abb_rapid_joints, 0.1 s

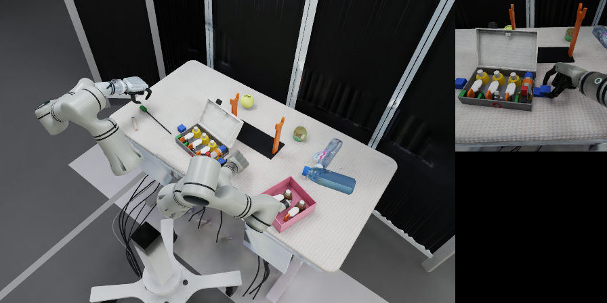R joints 30 -113 28 -104 -29 64 -58, 341 -19 18, -9 82 -56, 99 3 -12, 27, tips -16 96 110, -32 120 134, -29 87 77, -41 86 60, -60 81 54. L joints 13 -94 -89 -75 -122 27 -96, 362 486 69, 2 -35 -94, 99 -14 7, 26, tips 16 94 111, 42 117 138, 36 84 80, 49 85 63, 64 81 53. Camera -328 -574 1150, 50 40 -77, 63 -78 0
T_ROB_R: MoveAbsJ [30.2,-113.1,28.1,-104.3,-28.8,63.8,-58.0], vmax, fine, tool0;
T_ROB_R: g_MoveTo 27.2;
T_ROB_R: Set_thumb [-16.2,96.5,110.1];
T_ROB_R: Set_index [-32.4,120.4,133.9];
T_ROB_R: Set_middle [-28.6,86.9,77.5];
T_ROB_R: Set_ring [-40.9,86.0,60.1];
T_ROB_R: Set_little [-59.9,80.9,54.4];
T_ROB_L: MoveAbsJ [12.8,-93.9,-88.7,-74.5,-122.5,27.2,-96.4], vmax, fine, tool0;
T_ROB_L: g_MoveTo 26.1;
T_ROB_L: Set_thumb [16.4,94.5,110.8];
T_ROB_L: Set_index [41.6,116.6,137.9];
T_ROB_L: Set_middle [35.6,84.3,80.5];
T_ROB_L: Set_ring [48.6,85.3,63.4];
T_ROB_L: Set_little [64.2,81.1,53.3];

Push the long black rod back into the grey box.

T_ROB_R: g_MoveTo 0.0;
T_ROB_R: Set_thumb [-16.2,96.4,110.2];
T_ROB_R: Set_index [-32.4,120.2,133.9];
T_ROB_L: MoveAbsJ [11.9,-97.3,-92.0,-70.9,-120.9,29.8,-94.3], vmax, fine, tool0;
T_ROB_L: g_MoveTo 32.6;
T_ROB_L: Set_thumb [16.2,94.7,110.4];
T_ROB_L: Set_index [41.5,116.0,137.7];
